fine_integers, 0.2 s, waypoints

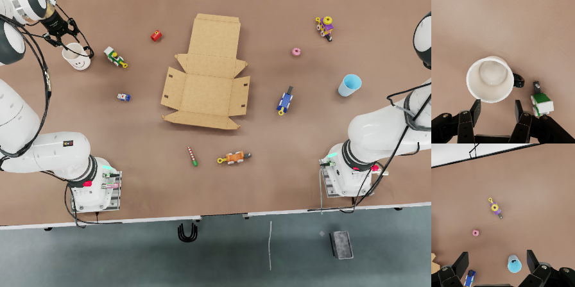R 587 -575 483, 7 -4 -100, -18 -98 2, 88. L 561 616 147, -5 -7 -100, 57 -82 2, 56. Camera -255 16 1139, 31 0 -95, -6 -100 -1
58742,-57455,48341,30973,-2868,1093,8834,56051,61558,14726,29506,9223,-1095,5627

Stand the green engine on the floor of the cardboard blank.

58743,-57457,48347,30973,-2870,1095,8830,58258,54570,13936,28207,11199,-2573,5635
